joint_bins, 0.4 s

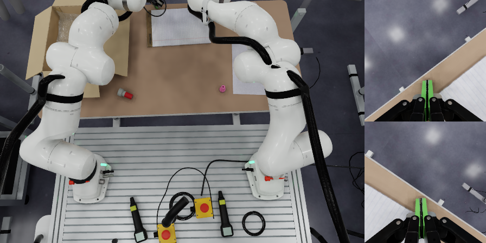R joints 18 54 2 -61 5 134 -19, 807 -103 15, 30 21 -93, 58 -81 0, 1. L joints -20 51 -1 -65 -7 138 21, 799 98 15, 31 -21 -93, -56 -83 0, 0. Camera -163 -23 1069, 31 0 -95, -1 -100 0

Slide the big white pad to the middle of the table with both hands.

130 103 128 87 127 142 131 0 125 106 128 91 129 139 125 0
